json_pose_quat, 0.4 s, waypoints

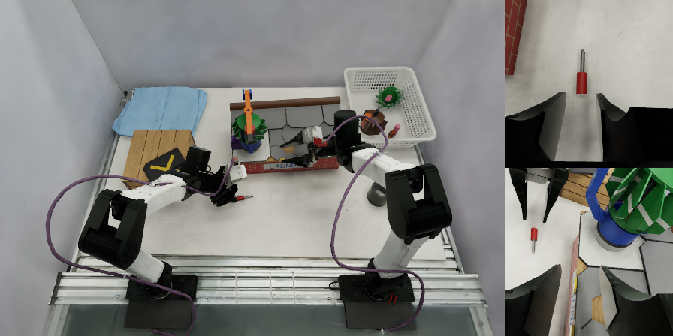R 356 -56 171, -2 99 -12, 93 6 35, 43. L 280 105 55, 19 -74 -65, -97 -24 0, 35. Camera -157 10 958, 51 3 -86, 1 -100 -4
{"right": {"position": [0.356, -0.056, 0.171], "rotation": [0.381, -0.420, -0.621, -0.542], "gripper": 0.043}, "left": {"position": [0.280, 0.105, 0.055], "rotation": [0.258, 0.715, -0.559, 0.333], "gripper": 0.035}}

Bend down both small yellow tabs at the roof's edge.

{"right": {"position": [0.365, -0.056, 0.130], "rotation": [0.428, -0.461, -0.589, -0.507], "gripper": 0.044}, "left": {"position": [0.279, 0.104, 0.055], "rotation": [0.261, 0.716, -0.556, 0.332], "gripper": 0.036}}
